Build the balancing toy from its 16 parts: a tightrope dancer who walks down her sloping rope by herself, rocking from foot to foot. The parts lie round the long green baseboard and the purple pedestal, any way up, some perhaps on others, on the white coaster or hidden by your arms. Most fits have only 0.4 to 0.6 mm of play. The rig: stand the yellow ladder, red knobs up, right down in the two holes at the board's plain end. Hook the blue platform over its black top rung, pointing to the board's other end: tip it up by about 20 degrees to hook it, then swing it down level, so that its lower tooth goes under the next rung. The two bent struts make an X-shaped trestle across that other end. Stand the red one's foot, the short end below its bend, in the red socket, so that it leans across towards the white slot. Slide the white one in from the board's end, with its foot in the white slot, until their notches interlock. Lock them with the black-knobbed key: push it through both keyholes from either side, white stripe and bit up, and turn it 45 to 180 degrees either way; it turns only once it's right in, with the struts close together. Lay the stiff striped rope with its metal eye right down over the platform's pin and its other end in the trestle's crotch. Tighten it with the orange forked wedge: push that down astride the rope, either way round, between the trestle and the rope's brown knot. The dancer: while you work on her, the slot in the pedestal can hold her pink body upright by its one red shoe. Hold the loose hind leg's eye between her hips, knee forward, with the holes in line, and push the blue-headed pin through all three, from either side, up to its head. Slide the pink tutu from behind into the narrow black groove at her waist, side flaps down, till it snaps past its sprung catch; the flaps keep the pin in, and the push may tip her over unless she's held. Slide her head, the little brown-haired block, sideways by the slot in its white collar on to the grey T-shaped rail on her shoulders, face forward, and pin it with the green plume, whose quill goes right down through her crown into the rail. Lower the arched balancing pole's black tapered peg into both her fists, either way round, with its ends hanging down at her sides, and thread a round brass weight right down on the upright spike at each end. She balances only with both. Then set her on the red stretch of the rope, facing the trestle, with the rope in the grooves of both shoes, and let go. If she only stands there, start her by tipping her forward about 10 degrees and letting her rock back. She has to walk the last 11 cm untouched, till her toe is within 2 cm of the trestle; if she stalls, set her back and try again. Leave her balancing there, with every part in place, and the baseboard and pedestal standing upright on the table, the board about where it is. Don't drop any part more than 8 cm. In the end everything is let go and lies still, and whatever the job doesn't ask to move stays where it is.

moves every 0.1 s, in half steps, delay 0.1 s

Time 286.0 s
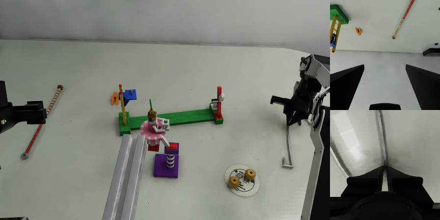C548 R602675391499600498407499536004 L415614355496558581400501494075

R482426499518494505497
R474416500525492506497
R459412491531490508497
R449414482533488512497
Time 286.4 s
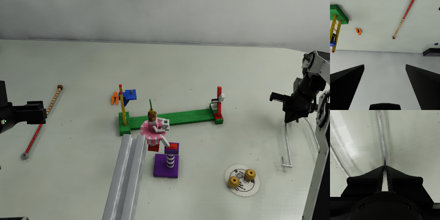C548 R596666389492599508405489530004 L415614355496558581400501494075

R442412472535484513497
R440410472537484513497
R438410470539486513497
R438410470539484513497
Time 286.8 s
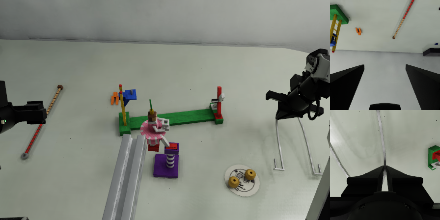C548 R583655383478594526405473516004 L415614355496558581400501494075

R436412469539484513497
R436414471539484513497
R436414471541484513497
R438414470539484513497
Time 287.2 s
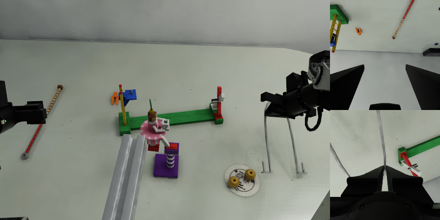C548 R569644377463583542408460498004 L415614355496558581400501494075

R438416468539484513497
R436416469539484513497
R438424468537484513497
R440432470535482513497
